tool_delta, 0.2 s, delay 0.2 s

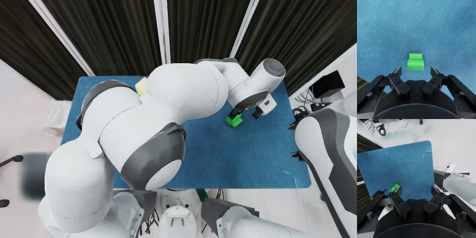R 379 564 145, 0 100 0, -15 0 -99, 85. L 281 742 330, 1 100 1, -78 2 -63, 85. Camera 851, 0 93 37, 100 0 0

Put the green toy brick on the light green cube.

R500500500 L498496508498500501501
